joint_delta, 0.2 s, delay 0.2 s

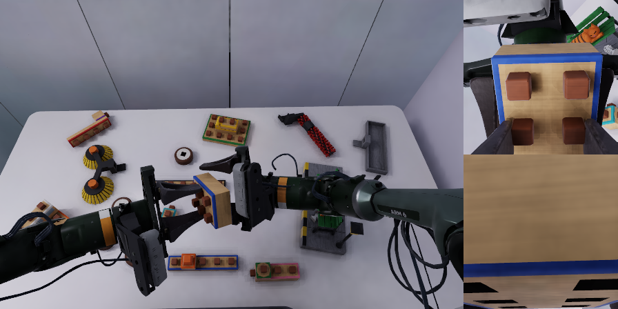R joints 26 98 -37 -66 -55 -22, 261 5 201, 23 94 -27, 63 6 77, 76. L joints -29 76 -22 51 -46 25, 215 27 231, 38 -90 -23, -62 -6 -78, 45. Camera 2 -33 704, 55 -1 -83, -2 -100 0

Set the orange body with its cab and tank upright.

R497499497490503504502 L505501501500487496455
